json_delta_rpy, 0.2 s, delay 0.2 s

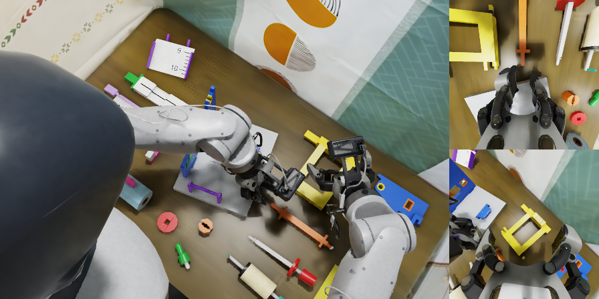R 514 -237 151, 58 57 -57, 70 -71 0, 121. L 378 -146 63, -4 -52 -85, -100 3 3, 23. Camera 113 -203 1105, 28 19 -94, 55 -83 0

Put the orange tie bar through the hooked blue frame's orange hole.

{"left": {"position": {"x": -0.4, "y": -2.5, "z": -4.5}, "rotation": {"roll": 0.2, "pitch": -0.7, "yaw": -0.3}}}
